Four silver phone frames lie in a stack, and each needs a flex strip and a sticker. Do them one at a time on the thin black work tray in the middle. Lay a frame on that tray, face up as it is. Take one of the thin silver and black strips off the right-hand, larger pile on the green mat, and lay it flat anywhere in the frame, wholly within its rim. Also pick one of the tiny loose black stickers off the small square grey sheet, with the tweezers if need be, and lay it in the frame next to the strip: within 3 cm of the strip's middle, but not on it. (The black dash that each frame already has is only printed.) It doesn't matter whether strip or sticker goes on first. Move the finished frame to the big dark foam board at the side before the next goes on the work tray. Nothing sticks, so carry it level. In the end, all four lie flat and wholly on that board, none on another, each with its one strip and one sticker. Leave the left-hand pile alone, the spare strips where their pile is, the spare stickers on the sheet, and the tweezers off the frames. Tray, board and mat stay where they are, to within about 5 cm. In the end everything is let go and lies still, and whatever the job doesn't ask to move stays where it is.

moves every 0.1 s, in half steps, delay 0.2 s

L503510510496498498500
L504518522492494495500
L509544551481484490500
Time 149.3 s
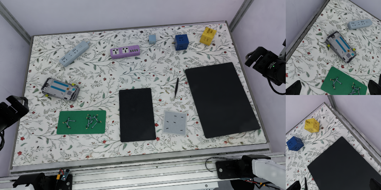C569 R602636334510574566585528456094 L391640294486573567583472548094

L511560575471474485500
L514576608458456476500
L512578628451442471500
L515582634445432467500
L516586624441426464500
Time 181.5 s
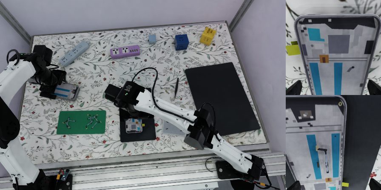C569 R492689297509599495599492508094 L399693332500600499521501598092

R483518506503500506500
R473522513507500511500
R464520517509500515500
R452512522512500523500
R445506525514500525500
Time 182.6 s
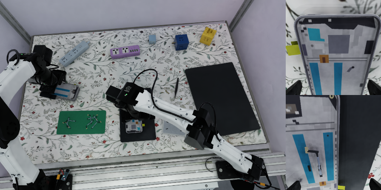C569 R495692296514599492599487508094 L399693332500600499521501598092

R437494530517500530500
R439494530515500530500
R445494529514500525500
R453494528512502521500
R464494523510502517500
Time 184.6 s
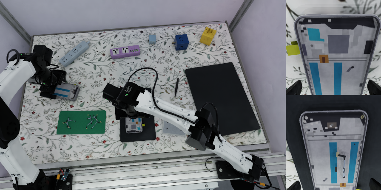C569 R487691300500600500600500507094 L399693332500600499521501598092

R502522498498500496500
R504528496
R504530498497500494500
R506534499497500494500
R504534498497500494500
R504524496
R502518498
R502516498
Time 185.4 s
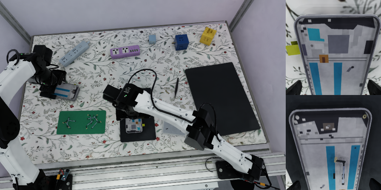C569 R488694299503600499600497507094 L399693332500600499521501598092

R502516498
R502514498
R502514500
R502514500
R502510500
R500504500
hold
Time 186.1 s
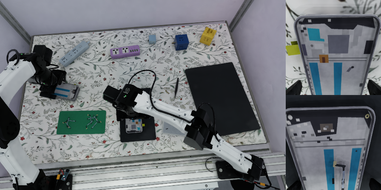C569 R488696299504600498600496507094 L399693332500600499521501598092

hold
R500500500500500502474 L498500500500498500475
R500502502500500502474 L498500502500498500475
R502500500500500500483 L498500502500498500484
R506500497498498498493 L498500500500500500493
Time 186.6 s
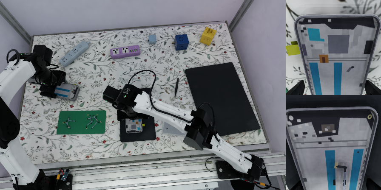C569 R487696299502600499600498507076 L399693332500600499521501598076

R509488495498498498493 L498490498498500500493
R515476493498500498494 L500478498498500500493
R527450493498498498504 L527468491
R541424490498498498490 L552466481
R574420505 L600474461498514500490
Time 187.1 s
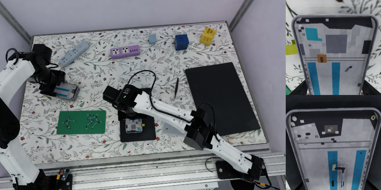C569 R487696299503600498600498507076 L399690333500600500521500598076

R598416523500500502504 L639476451500530500490
R623424556503498508500 L667482437500548500490
R629432585508498517500 L669490434500558500490
R633448597510494519500 L663500435500566500490
R634460595512488519500 L659502437500574500490
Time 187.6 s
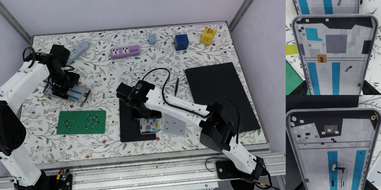C569 R510689300512599492599489506076 L424687325500600499540501592076

R632464591512484517500 L659502439500580500490
R632466589512482517500 L660502439500584500490
R634464591513480515500 L662500443500586498490
R640466590513480513500 L664506447500586500490
R644466588513478511500 L658518443496582504490
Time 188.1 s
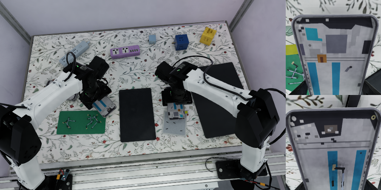C569 R541688315508599492600493505076 L456685314501600501579499562075

R647468584513478509500 L655522438495578506490
R649468584513478509500 L636522441493566507490
R651468583513478507500 L616518445493556507490
R653468583512478505500 L578516457493538507490
R653468583512478505500 L548518464493526507490
